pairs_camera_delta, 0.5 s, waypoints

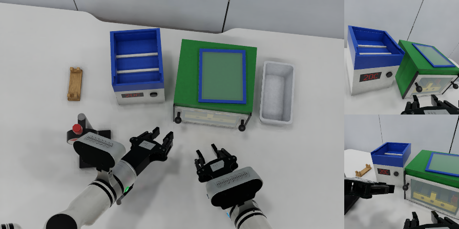R 79 87 955, -32 -54 78, 92 -36 12, 29. L -23 47 953, 53 -49 69, 85 26 -46, 29. Camera 1025, 0 -32 -95

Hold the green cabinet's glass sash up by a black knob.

R: position x=+0 y=+0 z=+0 grip=-1 | L: position x=+35 y=-30 z=+42 rotation rx=+0.1 ry=+0.2 rz=+0.2 grip=-4
